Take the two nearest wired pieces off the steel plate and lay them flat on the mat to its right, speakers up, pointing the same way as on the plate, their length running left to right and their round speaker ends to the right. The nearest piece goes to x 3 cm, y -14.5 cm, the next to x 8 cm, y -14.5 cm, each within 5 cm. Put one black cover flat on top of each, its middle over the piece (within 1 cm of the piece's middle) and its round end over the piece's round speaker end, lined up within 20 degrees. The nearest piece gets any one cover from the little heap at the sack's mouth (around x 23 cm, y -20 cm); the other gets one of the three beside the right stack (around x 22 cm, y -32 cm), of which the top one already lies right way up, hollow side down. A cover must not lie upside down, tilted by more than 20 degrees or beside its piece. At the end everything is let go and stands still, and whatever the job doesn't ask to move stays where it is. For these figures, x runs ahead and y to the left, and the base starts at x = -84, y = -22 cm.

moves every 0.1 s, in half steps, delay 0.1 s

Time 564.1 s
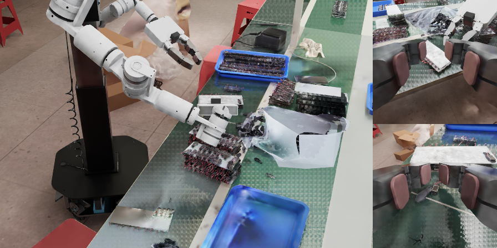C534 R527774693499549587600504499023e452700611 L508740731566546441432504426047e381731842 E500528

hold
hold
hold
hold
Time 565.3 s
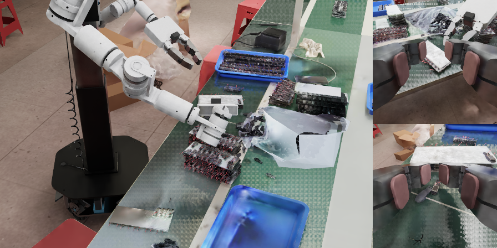C534 R527774693499549587600504499023e452700612 L508740731566546441432504426047e381731842 E500528

hold
hold
hold
hold
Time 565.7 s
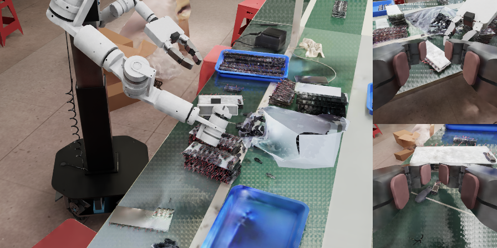C534 R527774693499549587600504499023e452700612 L508740731566546441432504426046e381731842 E500528

hold
hold
hold
hold
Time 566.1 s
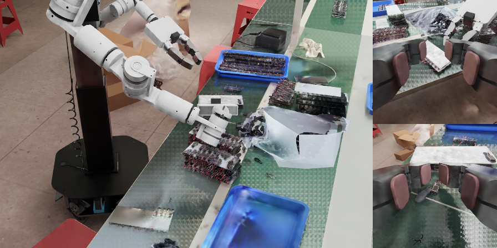C534 R527774693499549587600504499023e452700612 L508740731566546441432504426046e381731842 E500528

hold
hold
hold
hold
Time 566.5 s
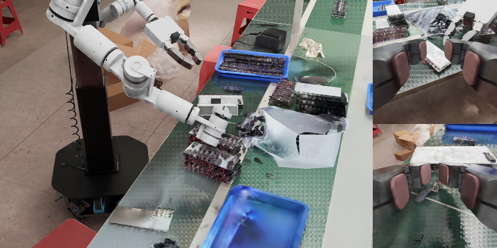C534 R527774693499549587600504499023e452700612 L508740731566546441432504426046e381731842 E500528

hold
hold
hold
hold
